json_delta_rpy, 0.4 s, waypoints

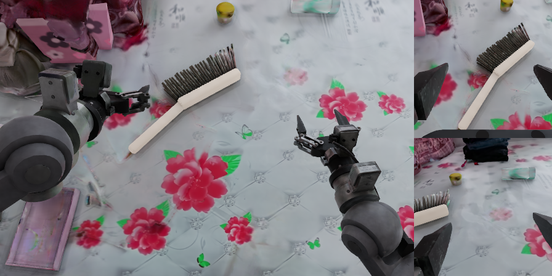R 540 -210 172, 95 15 -27, 16 -99 1, 88. L 534 209 312, 79 -13 -60, -17 -99 0, 88. Camera 154 2 855, 43 6 -90, 3 -100 -6

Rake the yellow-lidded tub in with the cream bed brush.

{"left": {"position": {"x": 25.0, "y": 4.8, "z": -19.2}, "rotation": {"roll": -2.2, "pitch": -1.4, "yaw": -2.2}}}
